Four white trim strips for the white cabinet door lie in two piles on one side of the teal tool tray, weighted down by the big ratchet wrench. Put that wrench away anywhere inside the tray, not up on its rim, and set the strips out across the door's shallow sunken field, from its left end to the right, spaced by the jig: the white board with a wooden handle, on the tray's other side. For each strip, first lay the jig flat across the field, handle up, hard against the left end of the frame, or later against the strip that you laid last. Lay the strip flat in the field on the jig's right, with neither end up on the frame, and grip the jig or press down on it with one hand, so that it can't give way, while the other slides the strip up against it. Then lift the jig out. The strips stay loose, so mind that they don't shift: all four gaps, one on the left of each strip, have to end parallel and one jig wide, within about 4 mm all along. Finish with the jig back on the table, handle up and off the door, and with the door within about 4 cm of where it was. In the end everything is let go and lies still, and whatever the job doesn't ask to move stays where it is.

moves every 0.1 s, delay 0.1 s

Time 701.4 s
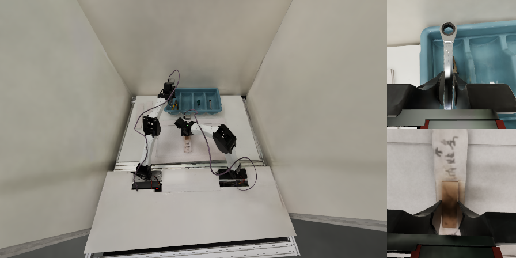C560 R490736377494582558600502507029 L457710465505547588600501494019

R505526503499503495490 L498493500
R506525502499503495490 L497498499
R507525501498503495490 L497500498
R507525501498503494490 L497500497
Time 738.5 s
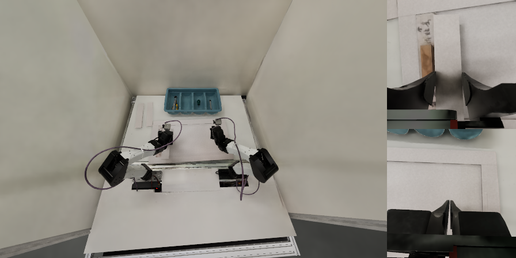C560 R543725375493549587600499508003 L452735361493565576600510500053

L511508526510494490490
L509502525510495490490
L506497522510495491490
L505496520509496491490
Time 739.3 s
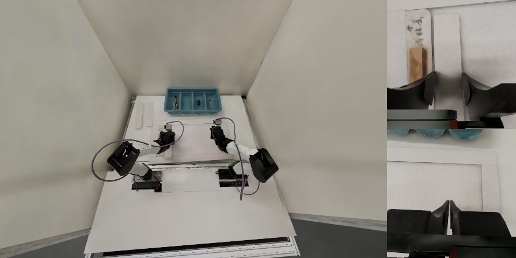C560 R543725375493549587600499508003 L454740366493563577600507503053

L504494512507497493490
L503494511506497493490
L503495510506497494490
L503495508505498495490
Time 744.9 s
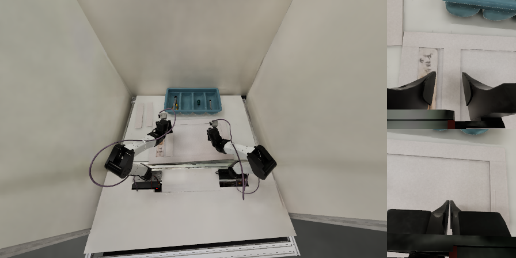C560 R526729369488551585599496516003 L447720382496561579599494509055

R422494489508508504500 L471518474463507504500
R427494489508511504500 L475524473464507503500
R429497487508511503500 L481533474470506502500
R429499486507510502500 L488536476476506501500
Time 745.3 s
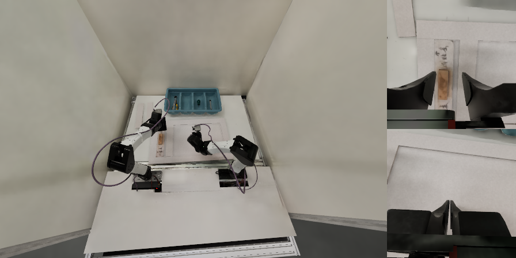C560 R501729364487546588599499515003 L438724380495579561600499509055

R436502488506509500500 L495537482485505500500
R442504490505508499500 L499535489491504499500
R456506497504508498500 L500532493495503499500
R467507501504507497500 L500531494497502499500
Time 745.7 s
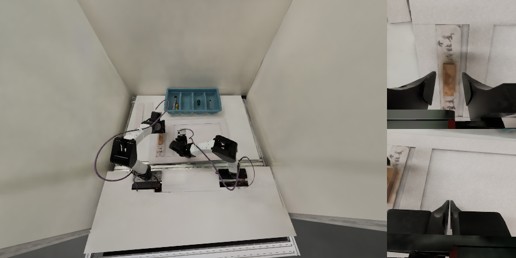C560 R476731360488542590599501513003 L437732376496586551600501506055

R480507504503506496500 L500526496
R487506505503505496500 L500521497
R492503504502504496500 L500516498
R494501503502503497500 L500514497
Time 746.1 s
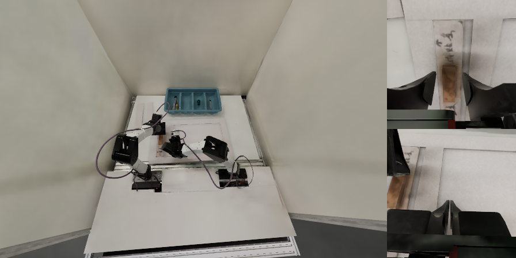C560 R469734362491542590600501510003 L436737376496586550600501505055

R498500502502503497500 L500513496
R501499501502502497500 L500512494
R502499500503502497500 L500511493
R503498500503502497500 L500511492
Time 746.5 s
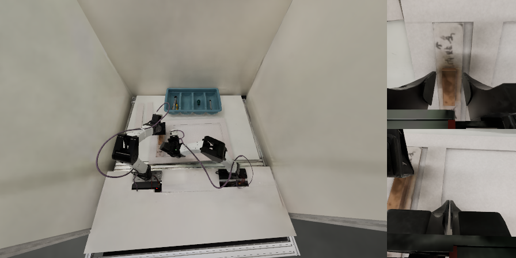C560 R468735362491542590600501509003 L436738377497586551600501505055

R503498500503502497500 L500510492
R503499500502502497500 L500511492
R503499501502502497500 L500509493
R502499501 L500505496
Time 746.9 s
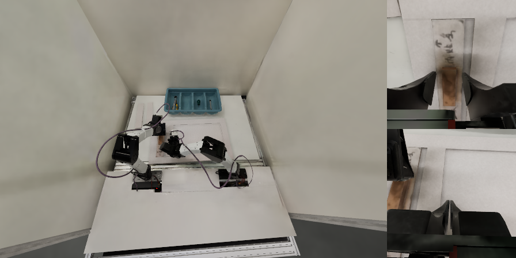C560 R468735362493541591600499508003 L436740375497587550600501505055

R502499501 L501502499
hold
hold
hold
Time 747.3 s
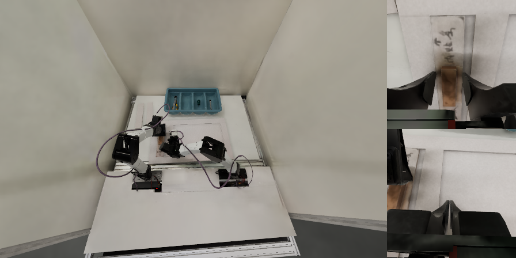C560 R469734362495540591600497507003 L436741375497587550600500505055

hold
hold
R497504503 L500500499500500500460
R495509507 L500500499500500500460
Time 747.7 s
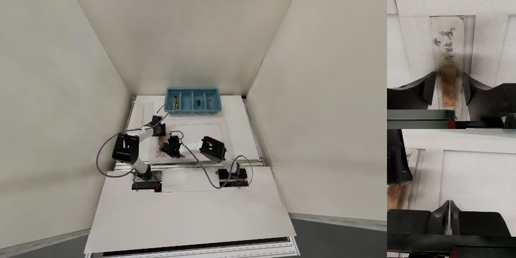C560 R468734362495540591600497507003 L436741375497587550600500505044

R494513510 L500500499500500500460
R493514513 L500500500500500500473
R492512514 L500500500500500500472
R492510516 L500501500500500500472
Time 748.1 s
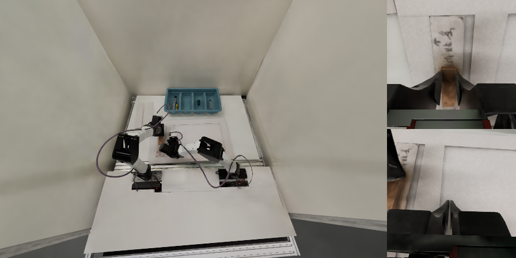C560 R467739363495540591600496507003 L436741375498587550600500504029

R493507516
R495506515
R496503512
R496502509
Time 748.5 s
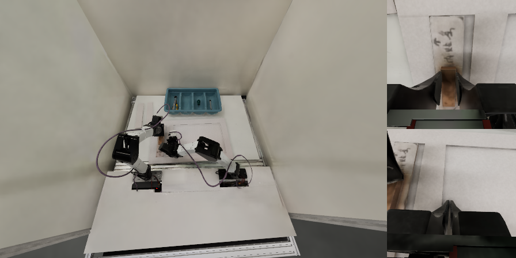C560 R466742366495539592600496507003 L436741375498587550600500504029

R497500508
R497501507
R498501507
R498501507
